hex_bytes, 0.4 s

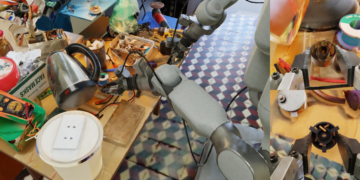R 146 687 827, -41 91 3, 9 0 100, 34. L -123 685 690, -76 54 36, 43 0 90, 31. Camera 739, 0 71 70, 100 0 0

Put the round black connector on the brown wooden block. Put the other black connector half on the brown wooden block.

9406B57D680980B7F9FFF7397006A77847E7861FFF
